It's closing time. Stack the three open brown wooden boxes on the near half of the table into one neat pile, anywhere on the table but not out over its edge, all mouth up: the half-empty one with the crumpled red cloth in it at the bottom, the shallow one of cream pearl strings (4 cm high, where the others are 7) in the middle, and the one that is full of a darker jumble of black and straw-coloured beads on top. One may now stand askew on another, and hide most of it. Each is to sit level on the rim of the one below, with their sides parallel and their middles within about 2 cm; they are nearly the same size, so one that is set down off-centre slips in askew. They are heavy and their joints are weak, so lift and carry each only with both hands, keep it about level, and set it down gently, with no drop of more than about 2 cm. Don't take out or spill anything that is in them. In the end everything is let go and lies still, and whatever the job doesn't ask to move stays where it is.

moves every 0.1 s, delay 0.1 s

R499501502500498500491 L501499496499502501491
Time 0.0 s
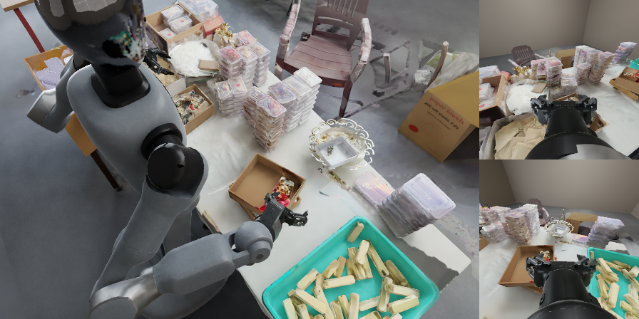C557 R547742365551558563578499438103e426703282 L431743525580557518524498403102e340712428

R498502503499497501491 L501499493498505501491
R495504506498494502484 L504498486497510502484
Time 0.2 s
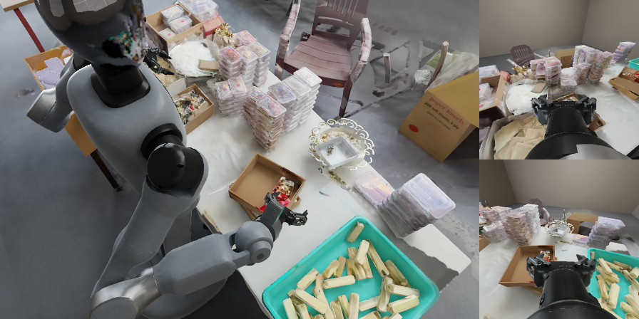C557 R546742365550558564580499439096e428702281 L432743523580558515520497402094e339711429

R493506510498490503489e527487474 L505499481495514504489e476470529
R491509513497486504484e541483467 L509497475494519507484e472458545
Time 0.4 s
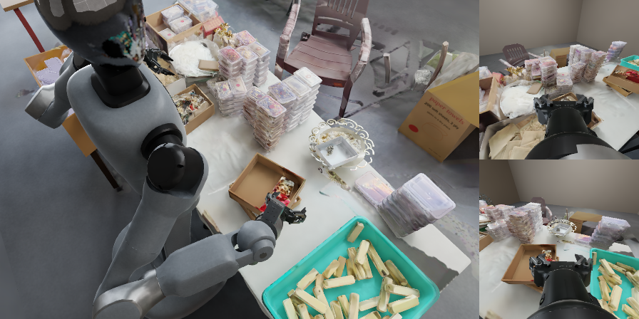C557 R545742368544560567583500445087e433700277 L433742519580560505511494401085e335706435

R489513514495483505489 L510499472493522509489
R487514516495480505484 L516498470492524510484
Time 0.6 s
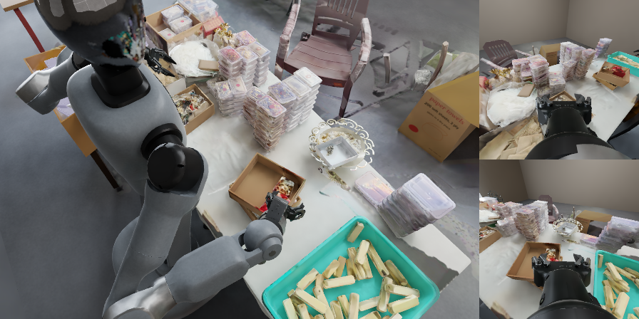C557 R542745371534563570589502455078e442698271 L436741513576565489495490401076e331699446

R488514516495479505489 L518498472492525511489e497453573
R488515515494478505484e570476477 L523496473494525510485e505446577
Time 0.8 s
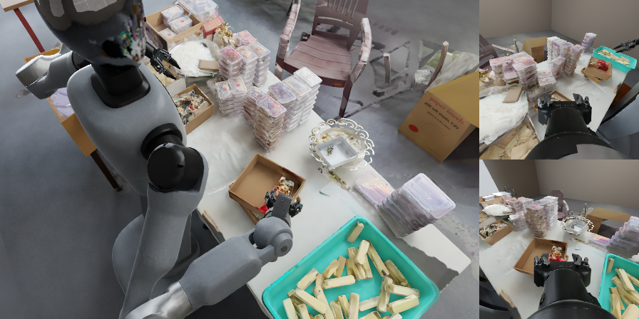C557 R540747374521567572595504469069e453695266 L440740507567568472478483404067e331690460

R487515516493476504489e578471481 L523499474495525511490
R484517514492474504484 L526499473497522510485
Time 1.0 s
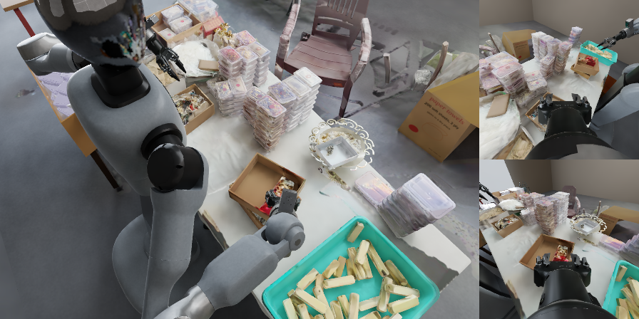C557 R537750378507570571599505485061e468690263 L445740501556572459463477410059e334680475

R484516513491473504489 L529497474498520509489
R485515510491474504484 L530498472499517506484e536450554
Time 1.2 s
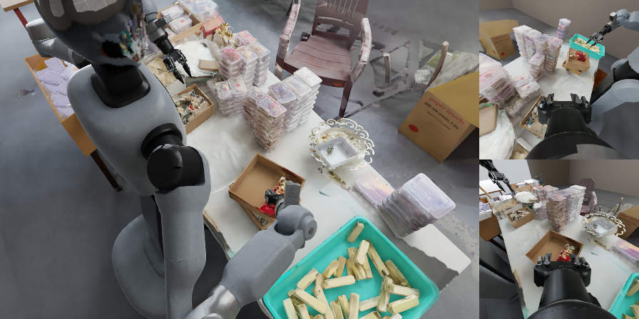C557 R532753381491574567600509504052e484684262 L451739495544574450451473417050e341672488

R486513509491475503489e586453516 L530498475501515504489e538448547
R487512506490477501483e570467522 L528501472502512502484
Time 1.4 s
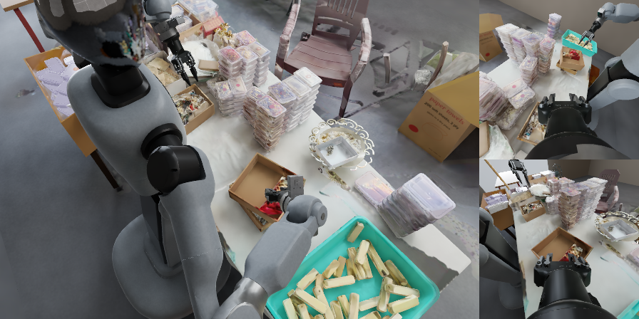C557 R528755384477577560597512522043e500677265 L458738490537576446444472422041e348662498

R491511501489478499488 L530500471502510501489
R490507504492480500484 L530501468502508500484
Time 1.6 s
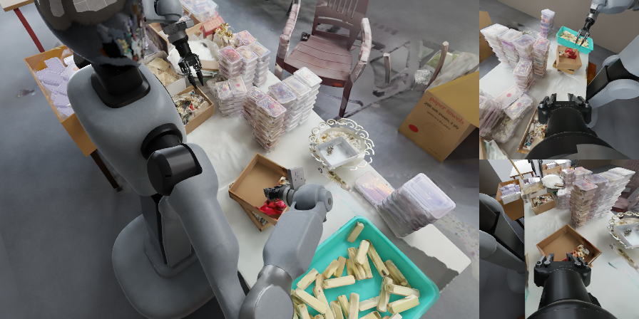C557 R526759382468582548592515536033e510677269 L465738485534576445439473426032e356654504

R492503510494483500489 L530502468502506499489
R492502507493484498493 L534504461502505499493
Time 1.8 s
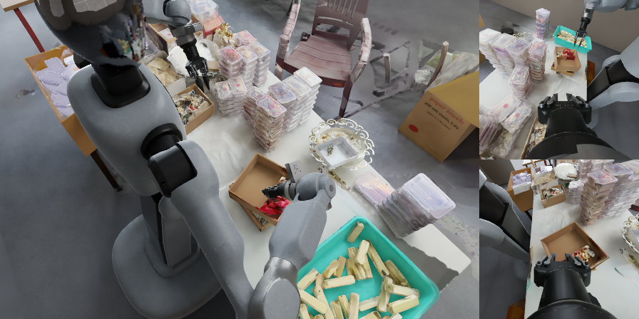C557 R524760383463584539587517547025e515683275 L472738479532577445436475428023e365646509

R491500507493483497500e524513526 L539505456503505499500
R491499505494484496500e524503522 L543506451504505499500
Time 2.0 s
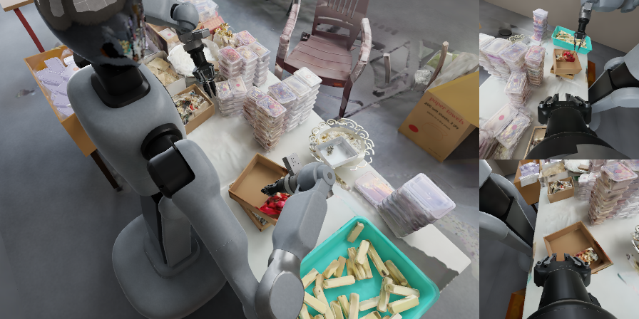C557 R522760384460587530581518556023e519686280 L480738471532578446434478429022e375640513

R493499502494486494500 L545508449504503499500
R491499500495488493500 L546510449504502499500
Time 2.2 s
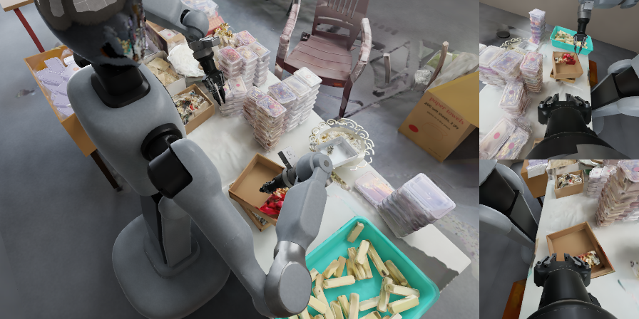C557 R521760384462590521576517563023e523687283 L491740461532579448432481429022e389636515

R489498500497489493500 L545512450504501499500
R488498498498490493500e512487505 L547514452505500499500
